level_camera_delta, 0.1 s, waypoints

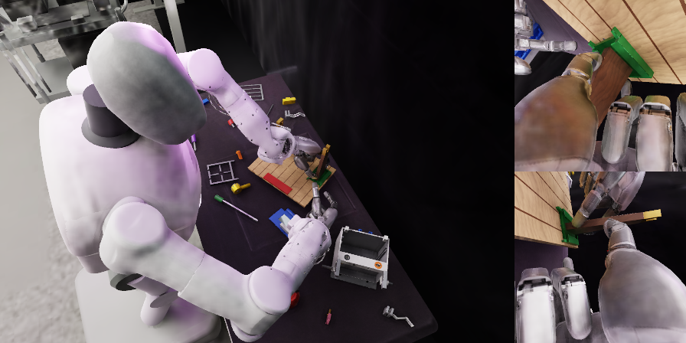R 193 986 589, -21 9 97, -57 -82 -4, 68, tips -61 -55 199, -58 -135 199, -27 -77 97, -7 -80 91, 11 -88 81. L 205 995 678, 39 86 -33, 63 1 77, 42, tips -51 70 195, -51 123 196, -27 77 97, -6 80 92, 12 87 83. Camera 1063, -1 83 56, 100 1 0

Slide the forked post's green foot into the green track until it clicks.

R500500500500500500502t500500500i501501500 L502500502500500500488t500500500i500500500
